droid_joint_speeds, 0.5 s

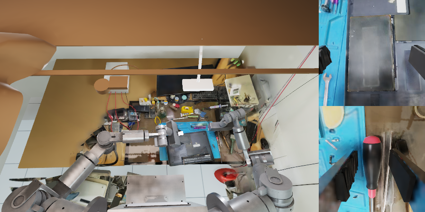R joints 129 -51 -103 -86 29 119 18, 485 -491 25, 5 -10 -99, 1 -99 10, 35. L joints 18 103 11 -52 -79 49 -2, 420 -188 94, 5 -53 -85, -99 -10 0, 89. Camera 69 5 1269, 46 -3 -89, -3 -100 2

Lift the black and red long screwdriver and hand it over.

[-0.01, 0.00, 0.00, 0.01, 0.00, -0.03, 0.00, 0.73, 0.00, 0.00, 0.00, 0.00, 0.00, 0.00, 0.00, 0.09]
